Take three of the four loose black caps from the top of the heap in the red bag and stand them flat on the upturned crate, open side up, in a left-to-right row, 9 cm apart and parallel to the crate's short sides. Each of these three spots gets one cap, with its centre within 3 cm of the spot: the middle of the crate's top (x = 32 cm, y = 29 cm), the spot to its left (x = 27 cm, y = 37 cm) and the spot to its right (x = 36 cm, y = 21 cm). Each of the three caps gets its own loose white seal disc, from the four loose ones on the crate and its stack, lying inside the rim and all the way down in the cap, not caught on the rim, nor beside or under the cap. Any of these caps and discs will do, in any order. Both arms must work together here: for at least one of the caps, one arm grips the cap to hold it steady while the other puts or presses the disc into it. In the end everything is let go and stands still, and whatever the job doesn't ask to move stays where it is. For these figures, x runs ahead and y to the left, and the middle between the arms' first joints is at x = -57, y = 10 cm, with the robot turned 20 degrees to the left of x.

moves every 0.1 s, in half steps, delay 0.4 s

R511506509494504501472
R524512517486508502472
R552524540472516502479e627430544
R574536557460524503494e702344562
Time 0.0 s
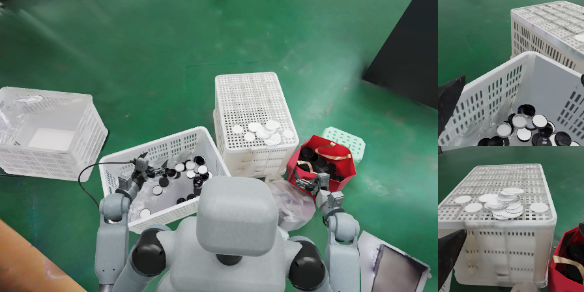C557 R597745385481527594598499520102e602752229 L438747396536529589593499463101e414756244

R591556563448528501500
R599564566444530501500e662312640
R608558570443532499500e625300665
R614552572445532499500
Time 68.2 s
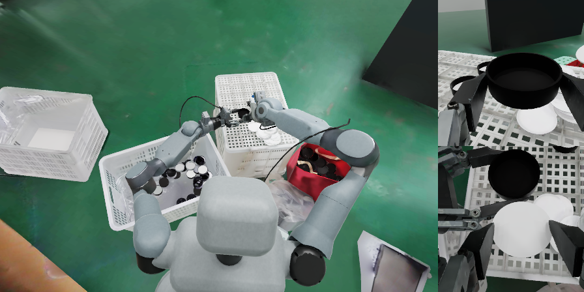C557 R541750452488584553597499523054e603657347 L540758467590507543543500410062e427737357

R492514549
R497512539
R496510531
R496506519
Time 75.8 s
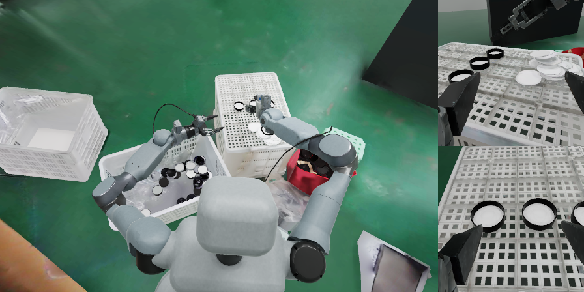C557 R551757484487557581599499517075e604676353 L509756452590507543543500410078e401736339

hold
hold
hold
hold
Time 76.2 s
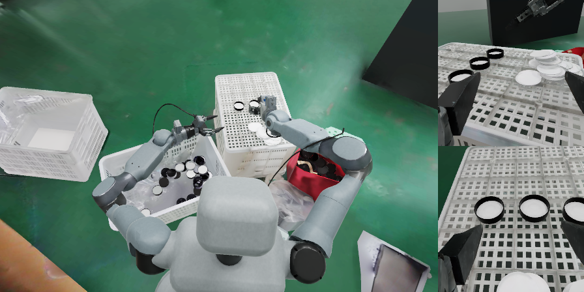C557 R553754480486557581598499518075e610673349 L509756452590507543543500410078e401736339

hold
hold
hold
hold
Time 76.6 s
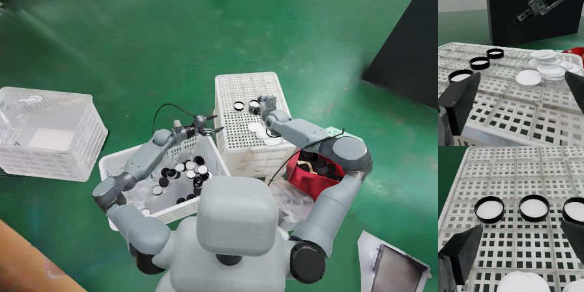C557 R553754480486557581598499517075e610673349 L509756452590507543543500410078e401736339

hold
hold
hold
hold
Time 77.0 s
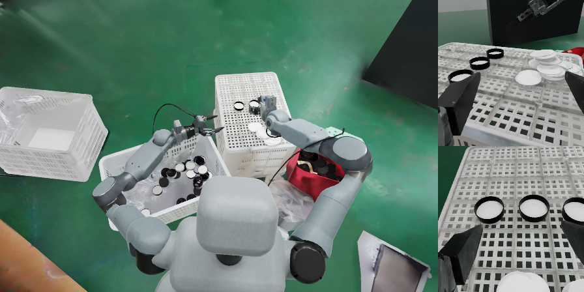C557 R553754480486557581598499517075e610673349 L509756452590507543543500410078e401736339

hold
hold
hold
hold
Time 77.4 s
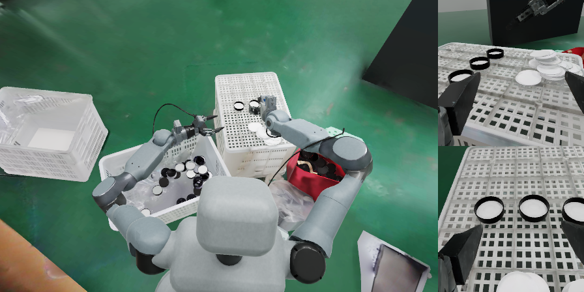C557 R553754480486557581598499517075e610673349 L509756452590507543543500410078e401736339

done
